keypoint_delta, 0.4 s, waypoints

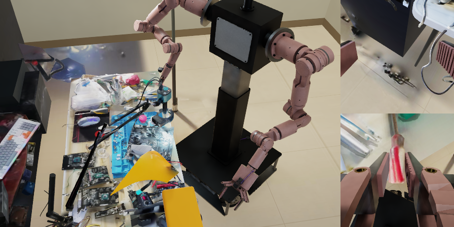R -63 1477 1820, -34 93 14, 36 -1 93, 18. L 256 1430 898, -54 67 -51, -69 -1 72, 81. Base. Camera 1512, 0 69 72, 100 0 0

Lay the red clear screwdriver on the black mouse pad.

R494451485503499511494499487 L500500500499500500499499500 B500500500
